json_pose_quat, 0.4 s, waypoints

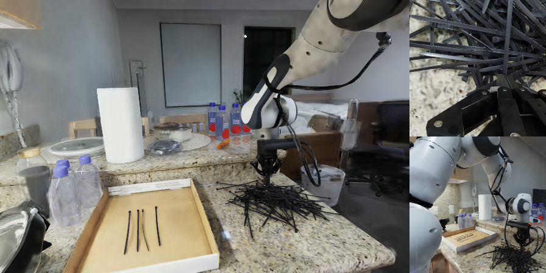R 590 -128 34, -8 2 -100, 26 96 0, 4. Camera 14 425 408, 87 -43 -24, -45 -89 -2
{"arm": {"position": [0.590, -0.128, 0.034], "rotation": [0.039, -0.133, -0.990, -0.004], "gripper": 0.004}}

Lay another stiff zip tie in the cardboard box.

{"arm": {"position": [0.588, -0.124, 0.093], "gripper": 0.000}}
